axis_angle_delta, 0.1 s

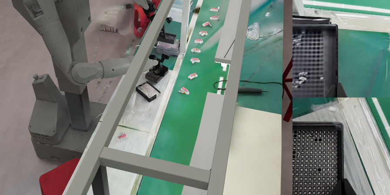R 592 49 58, 21 54 -82, 93 -37 -1, 3. L 533 325 142, 51 -15 -84, 0 -98 18, 3. Base. Head 0 58. Camera 926 -1665 1517, -18 70 -69, 97 25 0

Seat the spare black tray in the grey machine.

right position: 0.3 -0.6 -1.2; rotation: -0.55 0.29 -0.79 0.7; gripper: 0.0
left position: 0.0 0.0 0.0; rotation: -0.70 0.71 0.09 0.1; gripper: 0.0
base: 0.0 0.0 0.0
